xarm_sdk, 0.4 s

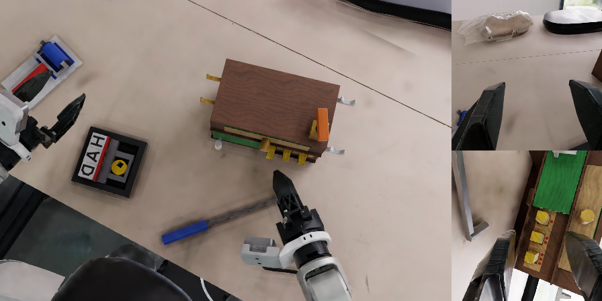R 273 -49 63, 61 70 -38, 18 35 92, 44. L 225 279 140, 98 -10 -20, -10 -100 1, 54. Camera 146 -27 832, 17 10 -98, 50 -87 0
right.set_servo_cartesian([273.1, -48.8, 62.5, 112.3, 4.9, 141.2])
right.set_gripper_position(453)
left.set_servo_cartesian([225.3, 279.4, 140.1, 177.3, -78.4, -2.8])
left.set_gripper_position(558)

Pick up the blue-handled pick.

right.set_servo_cartesian([281.2, -33.6, 49.1, 113.7, 7.9, 144.1])
right.set_gripper_position(459)
left.set_servo_cartesian([224.8, 279.7, 139.5, 177.3, -78.2, -2.7])
left.set_gripper_position(566)
